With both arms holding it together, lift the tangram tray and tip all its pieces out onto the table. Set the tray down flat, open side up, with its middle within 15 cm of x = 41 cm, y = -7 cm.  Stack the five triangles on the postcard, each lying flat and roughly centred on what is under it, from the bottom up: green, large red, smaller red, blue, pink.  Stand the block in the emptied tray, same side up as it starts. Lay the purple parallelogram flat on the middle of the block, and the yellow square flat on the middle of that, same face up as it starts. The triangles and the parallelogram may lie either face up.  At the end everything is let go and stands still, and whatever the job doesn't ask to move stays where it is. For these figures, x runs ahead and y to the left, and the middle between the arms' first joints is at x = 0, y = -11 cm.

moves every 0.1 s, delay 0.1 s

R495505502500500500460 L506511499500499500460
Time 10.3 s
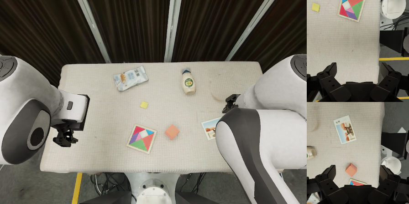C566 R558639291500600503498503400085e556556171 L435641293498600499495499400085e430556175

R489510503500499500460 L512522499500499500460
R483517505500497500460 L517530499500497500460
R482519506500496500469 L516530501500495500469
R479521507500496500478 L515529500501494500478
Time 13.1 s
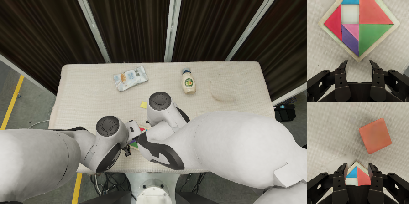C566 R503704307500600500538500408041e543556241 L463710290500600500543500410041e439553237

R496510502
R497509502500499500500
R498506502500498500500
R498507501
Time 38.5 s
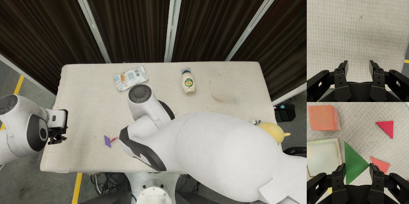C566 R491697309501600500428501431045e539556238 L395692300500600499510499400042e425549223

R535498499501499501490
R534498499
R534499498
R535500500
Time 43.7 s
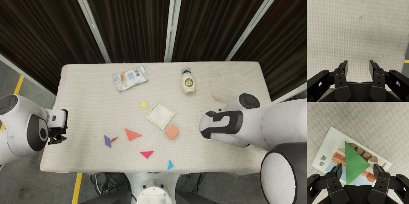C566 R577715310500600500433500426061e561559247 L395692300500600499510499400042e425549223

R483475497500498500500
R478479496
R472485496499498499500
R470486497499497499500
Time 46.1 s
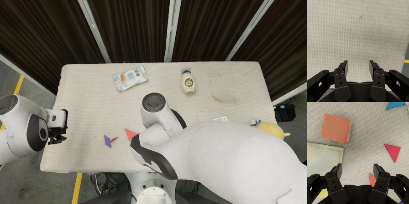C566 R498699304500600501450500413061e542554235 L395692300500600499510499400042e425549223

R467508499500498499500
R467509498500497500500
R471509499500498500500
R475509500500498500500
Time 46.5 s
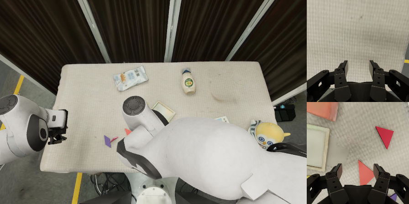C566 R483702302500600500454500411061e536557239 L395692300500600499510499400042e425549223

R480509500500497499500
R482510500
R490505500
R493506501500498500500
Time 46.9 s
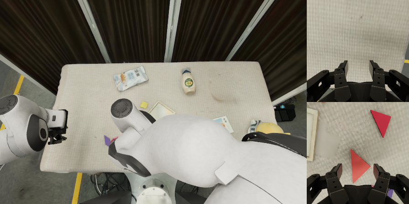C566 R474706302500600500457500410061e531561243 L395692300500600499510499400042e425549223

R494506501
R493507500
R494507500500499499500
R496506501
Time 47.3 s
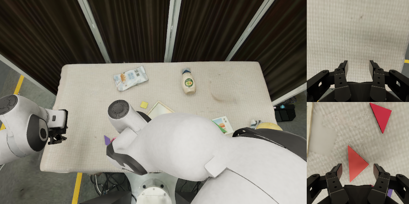C566 R471708301500600500459500409061e529563246 L395692300500600499510499400042e425549223

R497507501501499500500
R498505501
R499504501
R500505501
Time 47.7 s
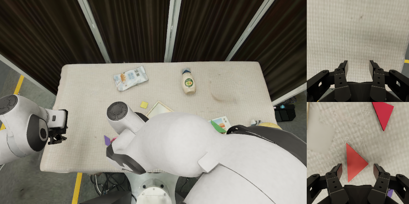C566 R469711301500600500460500408061e527565247 L395692300500600499510499400042e425549223

R499507501
R500505501
hold
hold
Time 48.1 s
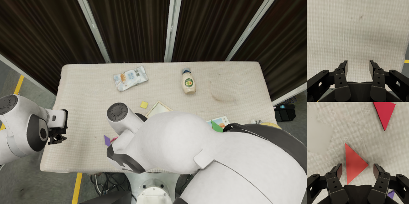C566 R469713301500600500460500408061e527566248 L395692300500600499510499400042e425549223

hold
hold
R500502500
R500505500500499499500
R500508500
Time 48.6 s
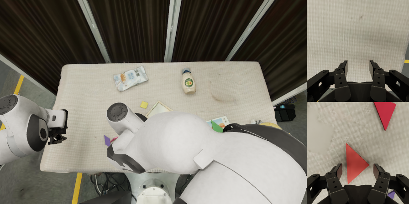C566 R469713302500600500460500408061e527566248 L395692300500600499510499400042e425549223

R499507501
R499505501
R500504501
R500504501
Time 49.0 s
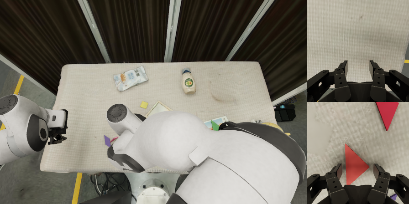C566 R469715301501600500461501408061e525567249 L395692300500600499510499400042e425549223

R500503501
hold
hold
hold
R500501500500500500460
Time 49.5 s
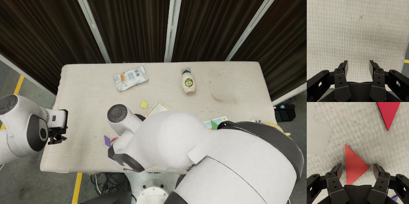C566 R469716301501600500461501408061e525568250 L395692300500600499510499400042e425549223

R500501500500500500460
R499501500500500500460
R499500500500500500460
R505489500500500500460
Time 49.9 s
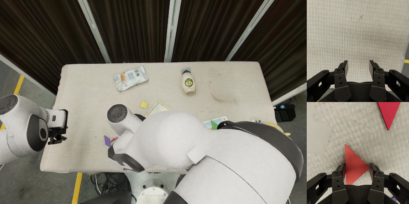C566 R469716302501600500461501408045e526567249 L395692300500600499510499400042e425549223

R511476500500500500460
R521470500499501500460
R526475499499503500490
R530485500
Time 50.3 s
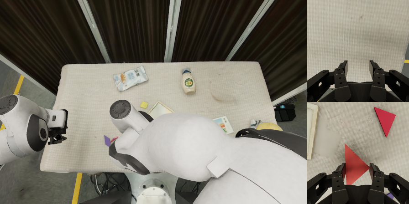C566 R474707302501600501459501409045e531562245 L395692300500600499510499400042e425549223

R531487500500502501490
R533487500500503501490
R533489500
R533492500499502500490
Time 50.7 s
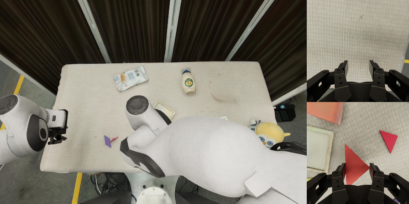C566 R488702303501600501456501410045e537557239 L395692300500600499510499400042e425549223

R533493501500503500490
R535494501500502500490
R535494501500502501490
R534496501500503501490
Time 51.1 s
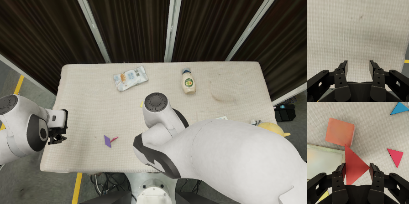C566 R503700304501600500452501412045e543554235 L395692300500600499510499400042e425549223

R534496501
R534498500500502500490
R534498501500503500490
R535499502500502500490
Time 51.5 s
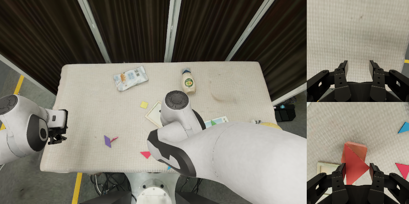C566 R517699305501600500449501414045e547552231 L395692300500600499510499400042e425549223

R534499502500502501490
R534500501500502501490
R534500501500502500490
R533501501500503500490
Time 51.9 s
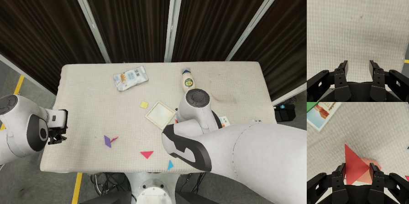C566 R532699306501600500446500416045e551552230 L395692300500600499510499400042e425549223

R534501502
R535503502500502500490
R534504501500503500490
R533506501500502501490
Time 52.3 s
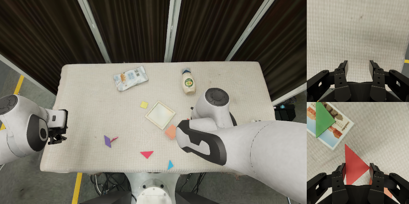C566 R547700307501600500442500419045e554551231 L395692300500600499510499400042e425549223

R533506502501502501490
R534507502501502500490
R533509502500502500490
R529510502500502500490
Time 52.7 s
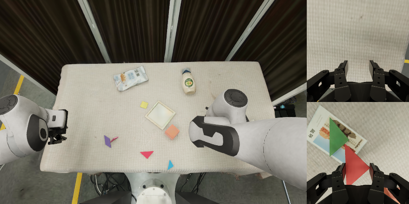C566 R561702308501600500439501421045e557552234 L395692300500600499510499400042e425549223

R525510503500502500490
R519509502500502500490
R517509501500503501490
R510506502
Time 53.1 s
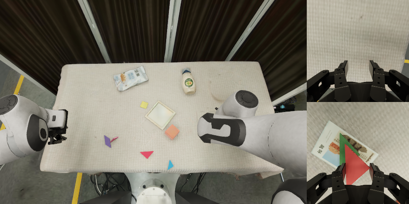C566 R572707308501600500436501423045e559554239 L395692300500600499510499400042e425549223

R508506501
R506507501500501500490
R507507500
R505506501500501500490
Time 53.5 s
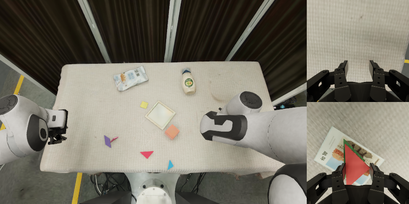C566 R576710309501600500434500425045e560556242 L395692300500600499510499400042e425549223

R503505501
R503506501500501500490
R503505500
R501504501
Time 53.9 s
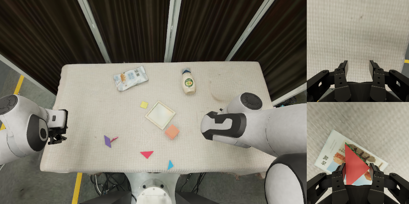C566 R577712309501600500433500425045e561557245 L395692300500600499510499400042e425549223

R500505500
R501506500
R500504501
hold
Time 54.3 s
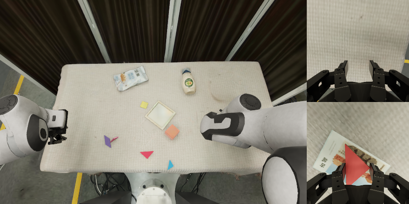C566 R578714309501600500433501425045e561558247 L395692300500600499510499400042e425549223

hold
hold
hold
R500500499500500501514
R500500499500500501514
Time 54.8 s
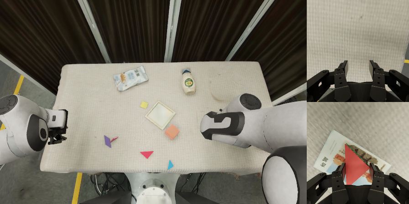C566 R578714309501600500433501425045e561559247 L395692300500600499510499400042e425549223

R500500499500500500514
R499500500500500500508
hold
hold
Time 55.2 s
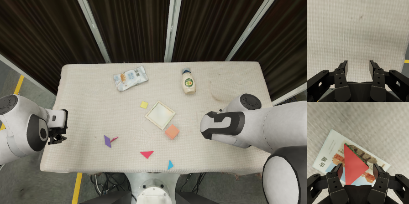C566 R577714309500600500433500425059e561558247 L395692300500600499510499400042e425549223

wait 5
R496492498
R492485497
R483482493500496500500
R479485491500493499500
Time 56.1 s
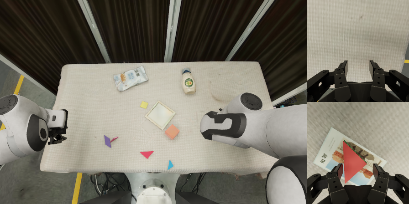C566 R576711309500600500433500425059e561557244 L395692300500600499510499400042e425549223

R474489488499493499500
R471489488499494500500
R469489488500494500500
R468491488500493500500
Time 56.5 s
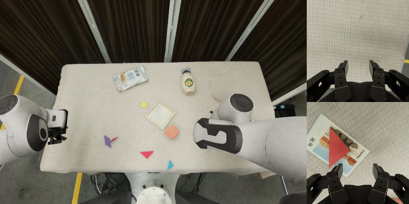C566 R563705305500600500443500418059e557553235 L395692300500600499510499400042e425549223

R468493486500493500500
R468494488500494500500
R469494488500494500500
R468495487499493499500
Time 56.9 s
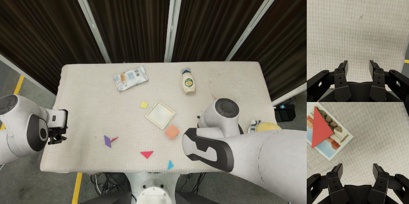C566 R551702300500600501451501413059e555551229 L395692300500600499510499400042e425549223

R468496487499493499500
R468496488500494500500
R468497488500494500500
R468497487500494500500
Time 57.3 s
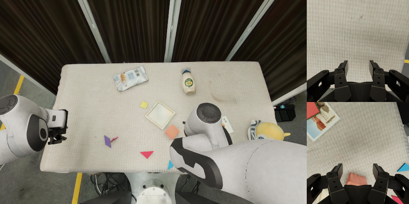C566 R536700295500600500462501408059e552550224 L395692300500600499510499400042e425549223

R467499487500494500500
R468499488500493500500
R468500488500493500500
R468501488500494500500
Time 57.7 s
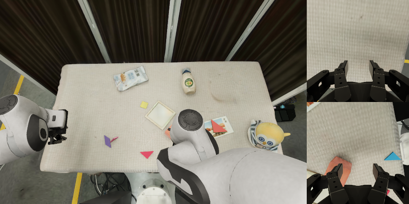C566 R522700290500600501472501404059e550550222 L395692300500600499510499400042e425549223

R467502488499494500500
R467503489499494500500
R467505490500494500500
R468506489500493500500
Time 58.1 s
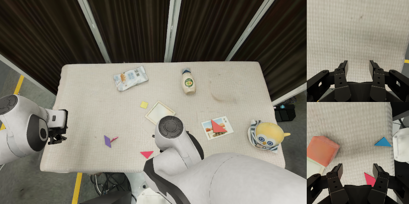C566 R508701285500600500482500402059e546550222 L395692300500600499510499400042e425549223

R472508490500493500500
R475508492500494499500
R480509494500494499500
R482509494500494500500
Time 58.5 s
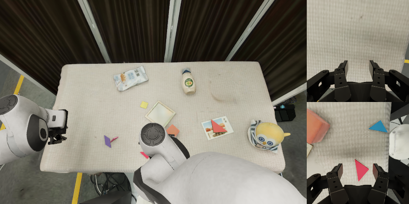C566 R496703280500600500492500400059e542551226 L395692300500600499510499400042e425549223

R491506497500496500500
R493506498500496500500
R493507498500495500500
R492507498500496500500
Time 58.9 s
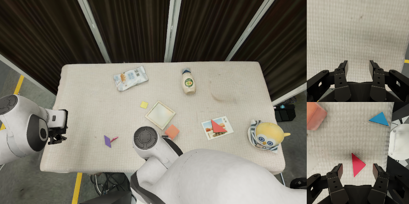C566 R492706279500600500500500400059e540553229 L395692300500600499510499400042e425549223

R495507499500497500500
R497506500
R497507499500498500500
R498505500
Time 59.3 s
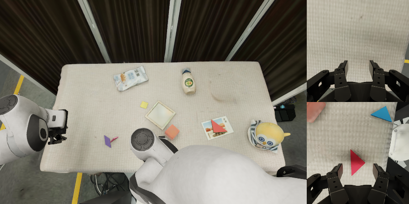C566 R489709278500600500504500400059e538554233 L395692300500600499510499400042e425549223

R498505500
R499506500
R499507499
R500504501
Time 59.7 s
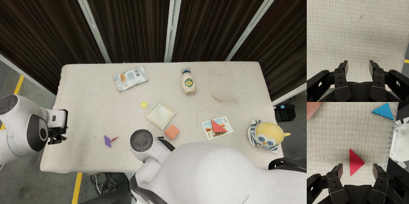C566 R489711278500600500505500400059e536555234 L395692300500600499510499400042e425549223

hold
hold
hold
hold
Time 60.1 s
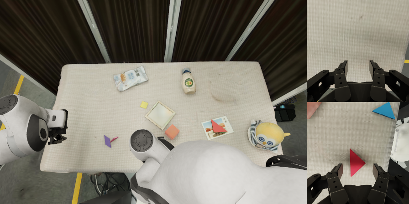C566 R489711278500600500505500400059e536556236 L395692300500600499510499400042e425549223

R501504500500499499488
R501506500500499500488
R501508500500500500490
R500505501
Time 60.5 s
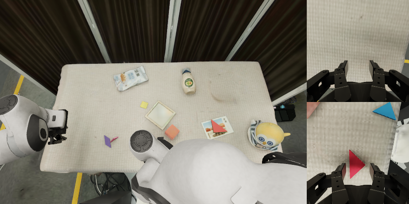C566 R489713278500600500506500400047e535556236 L395692300500600499510499400042e425549223

R500503500
R499503500
R500505500
R500505501
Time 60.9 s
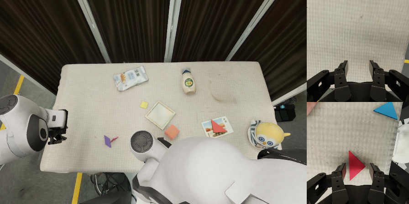C566 R489715278500600500506500400046e534557238 L395692300500600499510499400042e425549223

R500502501
hold
hold
hold
R500499500500500500460
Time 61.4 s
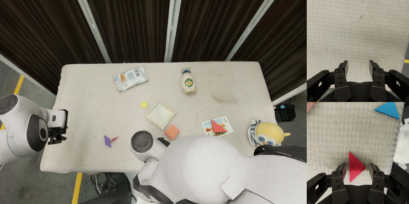C566 R489716278500600500506500400046e533558239 L395692300500600499510499400042e425549223

R500499500500500500460
R500499500500500500460
R500499499500500500466
R501494499500499500469
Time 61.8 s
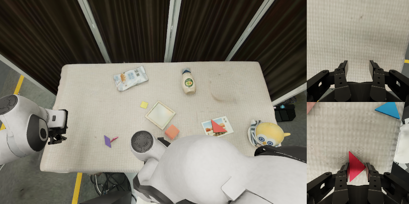C566 R489716278500600500506500400031e534558239 L395692300500600499510499400042e425549223

R502487500500498500469
R508481503500494500469
R512480504500490500490
R520481507500490500490
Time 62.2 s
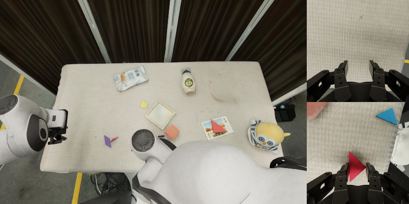C566 R491710279500600501513501401031e538555234 L395692300500600499510499400042e425549223

R526481508499490500490
R530484510499489500490
R531487510500489500490
R531492510500489500490
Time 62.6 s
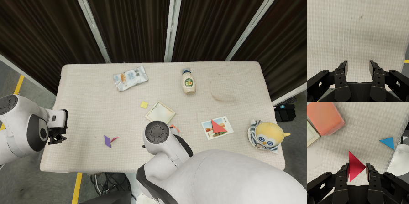C566 R502703283500600500529500404031e544551226 L395692300500600499510499400042e425549223

R532493511500489500490
R532494512500489500490
R532494512500490500490
R533496511499490501490
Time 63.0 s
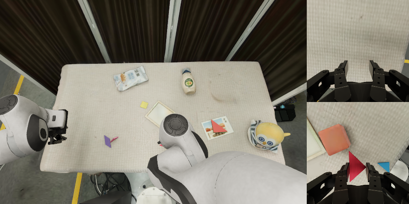C566 R516700288501600501544500410031e548550222 L395692300500600499510499400042e425549223

R533497512499489501490
R533499512500489500490
R532499512500489500490
R533499512500489500490
